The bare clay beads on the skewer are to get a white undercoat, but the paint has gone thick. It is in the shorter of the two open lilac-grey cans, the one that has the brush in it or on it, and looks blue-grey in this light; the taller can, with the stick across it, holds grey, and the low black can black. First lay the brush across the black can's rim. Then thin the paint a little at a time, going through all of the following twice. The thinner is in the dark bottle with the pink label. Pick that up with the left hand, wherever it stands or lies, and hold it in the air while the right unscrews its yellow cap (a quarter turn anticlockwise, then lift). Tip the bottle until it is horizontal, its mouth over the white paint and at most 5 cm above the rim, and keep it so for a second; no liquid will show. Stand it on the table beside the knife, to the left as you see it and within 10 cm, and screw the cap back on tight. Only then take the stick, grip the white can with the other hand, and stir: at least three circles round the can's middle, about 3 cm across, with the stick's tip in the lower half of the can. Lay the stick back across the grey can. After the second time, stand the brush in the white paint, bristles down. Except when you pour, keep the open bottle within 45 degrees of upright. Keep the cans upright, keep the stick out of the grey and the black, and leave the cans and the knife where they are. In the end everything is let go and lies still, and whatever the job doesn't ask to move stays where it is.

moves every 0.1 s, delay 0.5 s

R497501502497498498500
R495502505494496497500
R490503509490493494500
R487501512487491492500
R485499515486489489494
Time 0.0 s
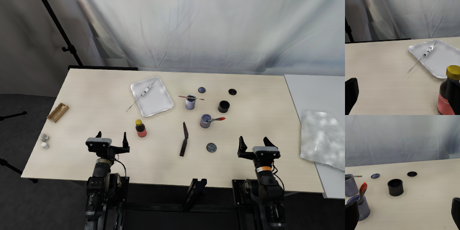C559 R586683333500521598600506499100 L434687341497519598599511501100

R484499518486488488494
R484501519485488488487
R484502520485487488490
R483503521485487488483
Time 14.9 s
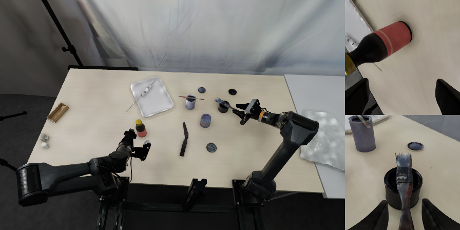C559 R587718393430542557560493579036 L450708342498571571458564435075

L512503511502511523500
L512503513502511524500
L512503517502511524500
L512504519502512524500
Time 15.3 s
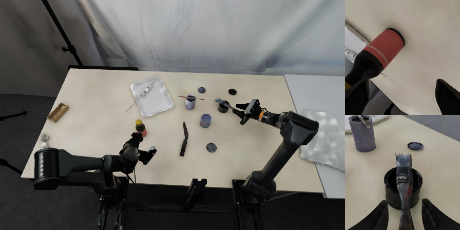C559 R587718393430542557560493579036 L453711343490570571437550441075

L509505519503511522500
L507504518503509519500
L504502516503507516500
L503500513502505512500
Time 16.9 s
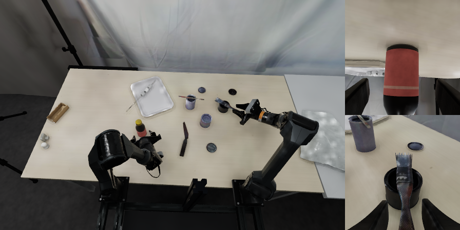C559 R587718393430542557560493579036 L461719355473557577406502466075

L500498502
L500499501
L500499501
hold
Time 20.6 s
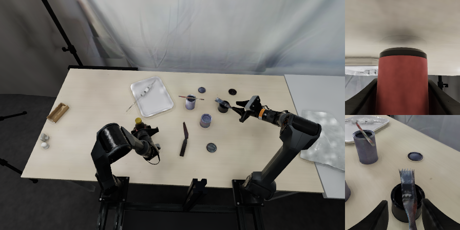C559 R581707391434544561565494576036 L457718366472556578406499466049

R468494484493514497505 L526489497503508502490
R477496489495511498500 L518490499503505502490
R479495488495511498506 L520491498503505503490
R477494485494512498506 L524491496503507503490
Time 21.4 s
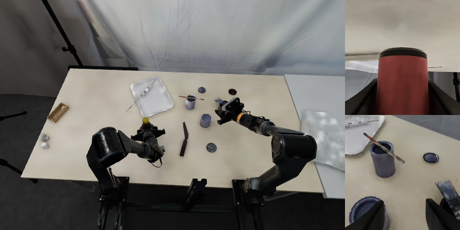C559 R560702382452554569581497559046 L468715363481556580402497478049

R475492479491511498500 L528492494503508504490
R474488478490511498500 L530492494504509504490
R474485478490511499500 L529492494504509504490
R476485478489510499500 L527492495504508503490
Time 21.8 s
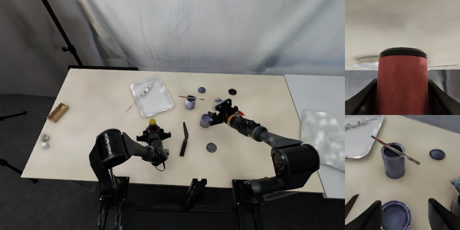C559 R551699377459559569586499551051 L476715361487556582401495488049

R475484475487509499505 L527491495504508503490
R474482473486508498505 L527491495504508503490
R475482474487507498500 L526491495504507503490
R475481473486507498500 L525490495504507503490
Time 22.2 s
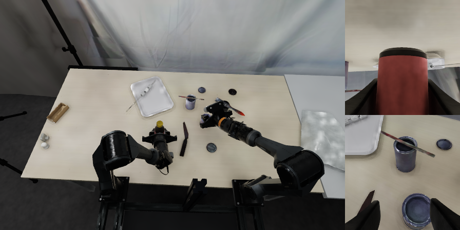C559 R541696369468567567591502542053 L485715358494555583400492498049

R475481471485507498500 L525489495504508503490
R479486475486506498500 L521489496504507503490
R480490475485506498500 L521488496504506502490
R481493476485505497500 L520488496504506502490
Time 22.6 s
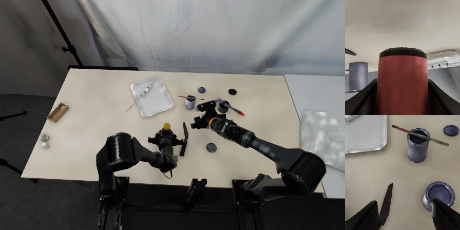C559 R532690362473576560594507534058 L494715356500554584401490507049

R483494478487504497500 L518487497504505501490
R485496480488504497500 L515487497504505501490
R487498483490504498500 L513486498504504501490
R489500485491503498500 L512486498504504501490
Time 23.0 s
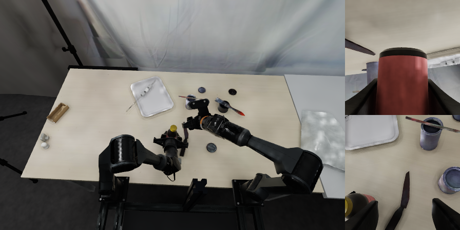C559 R524683354476583551596511527058 L500715353505554584402487515049

R490501488492502498500 L511486498504503501490
R493502491494502497500 L508487499504502500490
R494502492495501497500 L507487500504501500490
R494502492495501497500 L506487500503501500490
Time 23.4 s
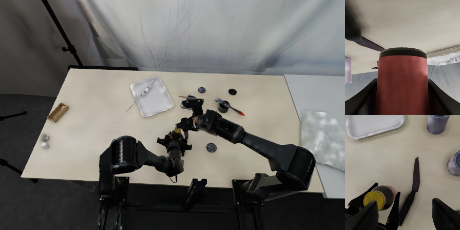C559 R518680348479589541597513521058 L505714352509553584403486520049

R493502492494502498500 L506486500504501500490
R493502491494502498500 L506486499503501500490
R493503491494502498500 L506485499503501499490
R496503493496501498500 L504486500503501499490
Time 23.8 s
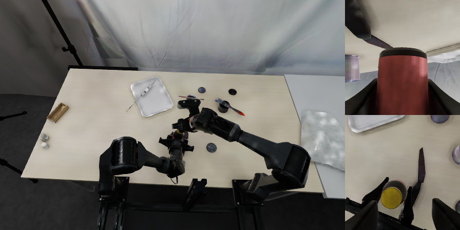C559 R515679345480591537597514518058 L507713351512553584404485523049

R497504496497500498500 L503487500503500499490
R499503497498500498500 L502487501503500498490
R499503498 L502487501503500498490
R499503498 L502487501503499498490
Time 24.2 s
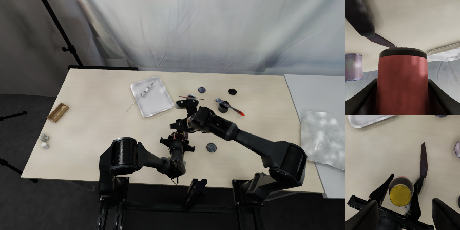C559 R513679344481592533598515516058 L508712350513553584404484525049

R499503498 L502487501503499498490
R499503498 L502489501503499499490
R499502499 L501492501
L500496500
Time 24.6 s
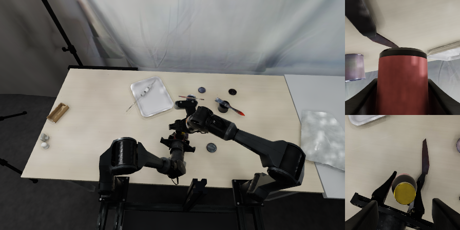C559 R513679343481593532598515515058 L509712350513553584405484525049

hold
hold
hold
hold
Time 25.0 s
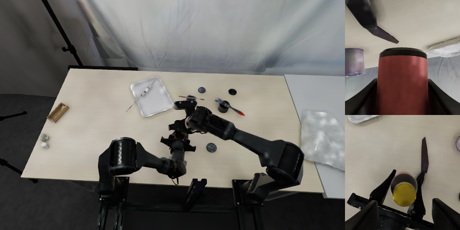C559 R513680343482594531598513515058 L509709350513550585404484524049

R499508501
R497516503499499501500
R496522505
R495524507499498501500
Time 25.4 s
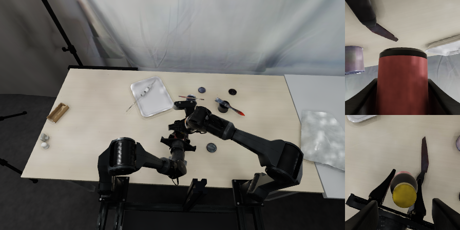C559 R513680343483594530598513515058 L509709350513550586404484524049

R496520508
R497517508
R498510506
R499506504
R500503503
R501502502
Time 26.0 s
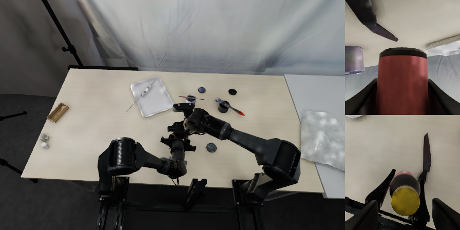C559 R511686344482594529598514516058 L509709350513550586404484524049

R501502502
R501502502
R501501502501500501460
R500500502501500501460
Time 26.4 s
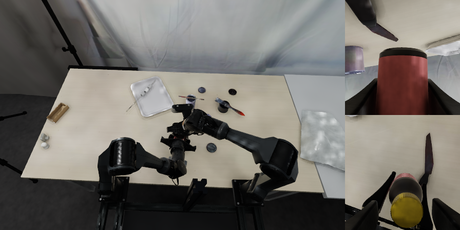C559 R511688344482594529598514516058 L509709350513550586404484524049

R500499501500500501460
R500499501500500500472
R500499501500500500472
R500499501501500500472
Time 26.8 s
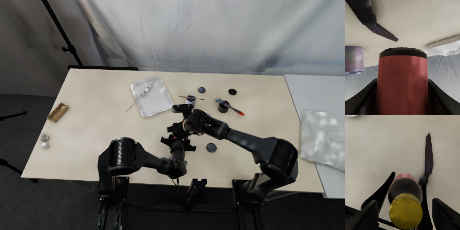C559 R511689345481594529598514516044 L509709350513550586404484524049

R500499501502492500490
R500499500503484499490
R500499500504478499490
R500499500505476498490
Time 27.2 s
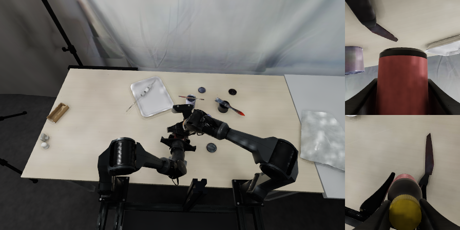C559 R511689345481594529598515516030 L509709350513550586404484524049

R499499500505475498490
R499499500505475498490
R499498500504475499490
R499499500504475499490
R499498500505474499490
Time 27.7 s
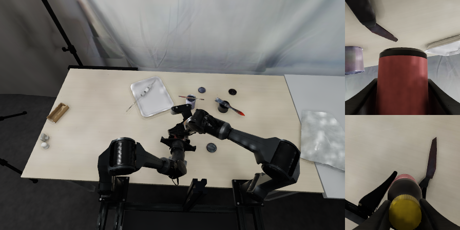C559 R511689345477593527593512536030 L509709350513550586404484523049

R499498499505474499490
R499498499505475499490
R499498499505475499490
R499498499505475499490
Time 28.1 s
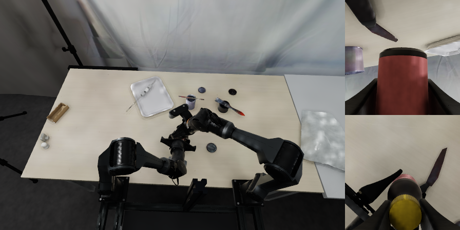C559 R511690345472593524579509560030 L509709350513550586404484523049

R499498499504475499490
R499498499504475499490
R499498499504475499490
R499499499504475498490
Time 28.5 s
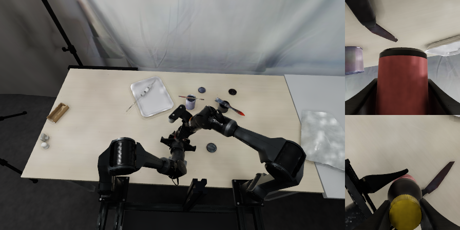C559 R511690345467593519559504581030 L509709350513550586404484523049

R498499499504475498490
R498499498503475498490
R498500498503475498490
R498500498503474498490
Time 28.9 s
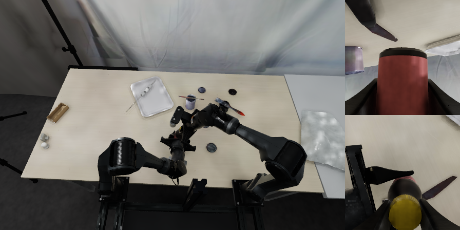C559 R511689345464592514534499594030 L509709350513550586404484524049

R498500498503474498490
R499498498501482499490
R499496498500491500490
R500491497
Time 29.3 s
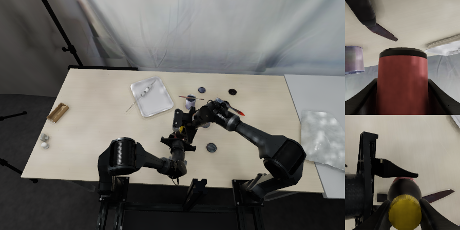C559 R512689345463592509507494600030 L509709350513550586404484524049

R500488497
R501483497
R502479497
R502483497
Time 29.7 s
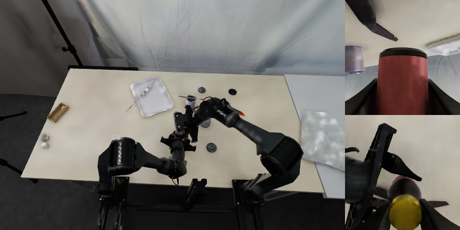C559 R512688345462593504485490598030 L509709350513550586404484524049

R502489496
R501494497
R501496497
R501496497
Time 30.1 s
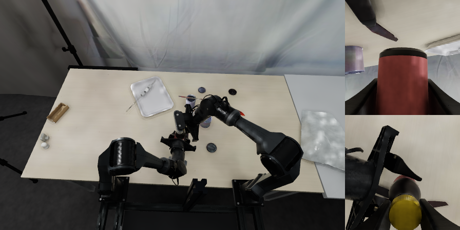C559 R512685345462593503484491598030 L509709350513550586404484524049

R501496497
R501496498
R500497499
hold
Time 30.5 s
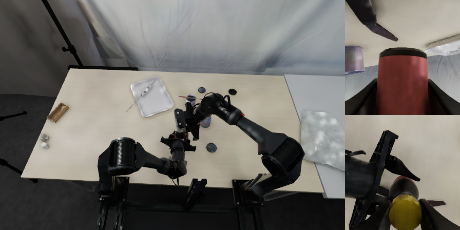C559 R512683345462592503484491598030 L509709350513550586404484524049

hold
hold
hold
R506500495501500501490
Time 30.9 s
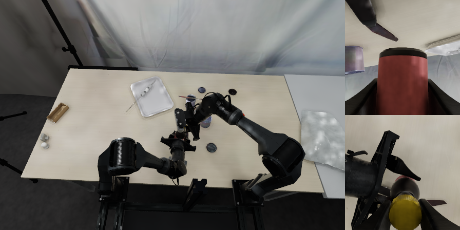C559 R512682344462593502484491598030 L509709350513550586404484524049

R512500491503500503490
R517501487504500505490
R518502487506500506490
R519502486506500507490
R520501486506501508490
R520501486506501508490 L508501503497502497490
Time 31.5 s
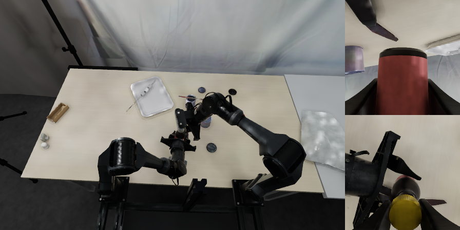C559 R514682343462592503485491598030 L509709350513550586404484524049

R520501486506501508490 L516502505495504494490
R518501486506500508490 L531503507491507489490
R518501487506500508490 L541503508489509485490
R511501492504500506490 L533501506491507488490
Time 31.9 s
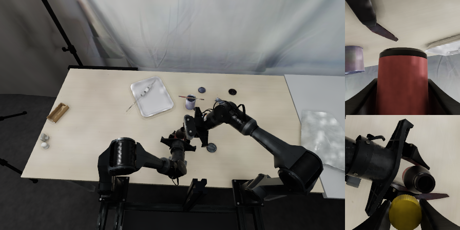C559 R521682337457590509486484598030 L509709350513550586404484524049

R510501493504501505490 L535501505491508488490
R511501493504501505490 L538502505490508487490
R509501494503501504490 L533502504491507489490
R509501494503501504490 L536503505490508489490
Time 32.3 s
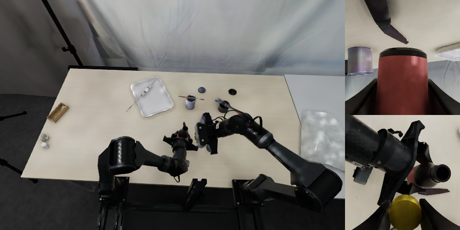C559 R528682331450585514487476596030 L516710351522556580405494530049

R509501493503501504490 L539504506490508488490
R508502494503501504490 L537503506490507489490
R509502493503500504490 L540500501488508488490
R510502493503500504490 L542498497486510487490
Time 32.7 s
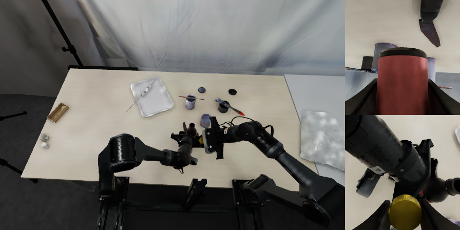C559 R532681328446582518488472595030 L528710353536559572408511537049

R507502495502500503490 L532499496489508490490
R507502493501500503490 L533501501490506490490
R508503492500500503490 L536504507490504490490
R506503493 L530504507492503492490
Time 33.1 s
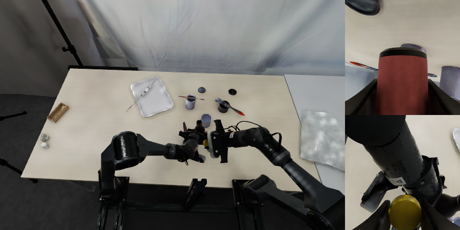C559 R535681326444580521490468594030 L539710354548561563413526542049

R505503493500499503490 L527508515493501493490
R505503493 L526512521494500494490
R504503494500500502490 L523513521495499495490
R502503495 L518513520493499494490
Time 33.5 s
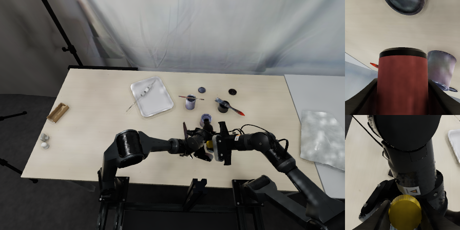C559 R539681324441577525492464593030 L550710354559562552420540543049

R500503497 L515512518491499493490
R499504498 L512509512492499494490
R499504498 L508505506489500493490
R499503498 L505502501485500491490
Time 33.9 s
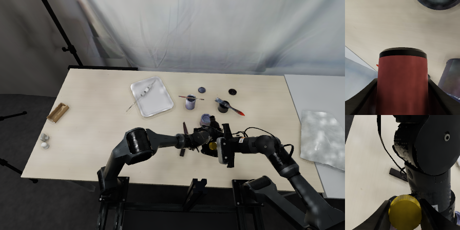C559 R541681323440576526492462592030 L558713359563561549422548541049

R499502499 L505500497479500487490
L506498495476499485490
L507495495476499484490
L508493494476499483490
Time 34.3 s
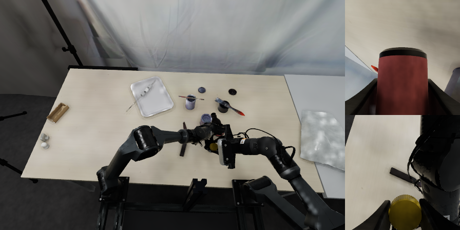C559 R541681322440575526493463592030 L561716365564561546424554536049

L509490493476500483490
L509489492476500482490
L508488493477500482490
L507487493477500482490
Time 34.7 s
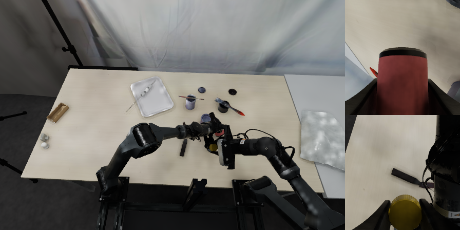C559 R541681322439575525493463593030 L561717364571562534430568522049

L506488494477500483490
L504489494478501484490
L503492494482501487490
L503491495482501486490
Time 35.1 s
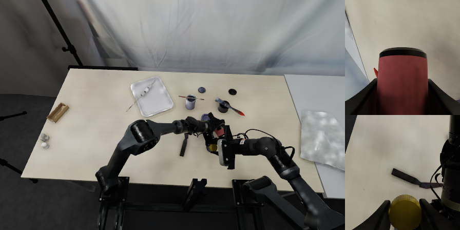C559 R541681322439575525493463593030 L563715362579557522441581503049

L502490496481500486490
L502490495482500487490
L502493496487500490490
L502495496492501493490
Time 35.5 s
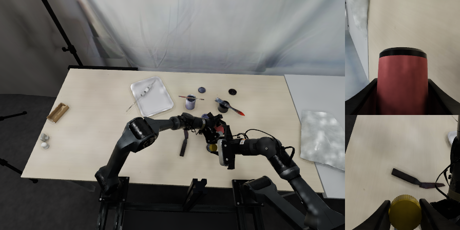C559 R541681322439575525493463593030 L564712362587548512453587486049

L502497496494501495490
L502497496496501496490
L502497496496501496490
L502497496496501496490
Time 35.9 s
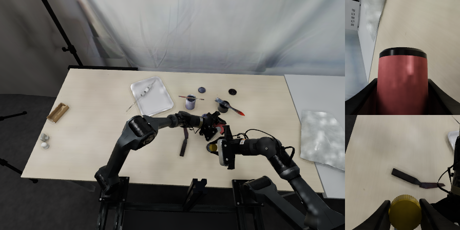C559 R541681322439575525493463593030 L564710362591541507462589474049

L501497497497501497490
L500498499
hold
hold
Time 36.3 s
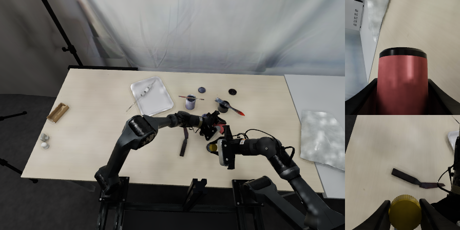C559 R541681322439575525493463593030 L564710361591540506463589472049

hold
hold
hold
hold
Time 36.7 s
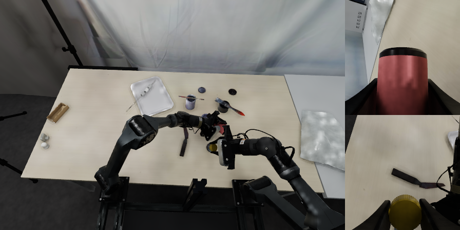C559 R541681322439575525493463593030 L564709361592538504465589470049

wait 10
L501502500503500502490
L501504499506500504490
L501507501511500509490
L501510501517500513490
L502510500521501515490
L502506501523501515490
L502501504524501515490
